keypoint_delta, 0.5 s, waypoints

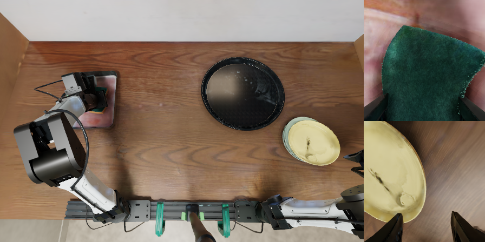R 559 663 91, -12 97 20, 48 23 -85, 43. L -363 764 374, -10 87 48, 98 0 20, 53. Camera 789, 0 94 34, 100 0 0

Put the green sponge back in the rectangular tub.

R498509502497499504501500496 L500502500530501506472501494
